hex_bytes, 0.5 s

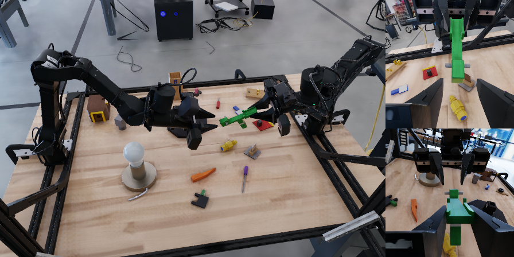R 185 540 645, -96 26 -7, -13 -21 97, 24. L 62 567 633, 95 26 19, 14 20 -97, 36. Camera 726, 0 69 73, 100 0 0

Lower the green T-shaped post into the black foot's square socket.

7FC800800800800800FFF7FB8058D58008008008EE
